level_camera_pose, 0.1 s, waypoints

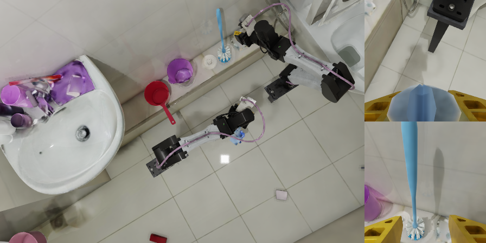R 67 1247 524, -63 50 59, 69 0 73, 43. L 85 1318 167, 41 79 46, 82 -10 -56, 38. Camera 1665, -16 98 9, 99 16 0
R517812381437550559569500573043 L521830292541579546582490444038

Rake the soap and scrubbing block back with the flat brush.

R516811381436548559568500574045 L529830284553575541573485433000
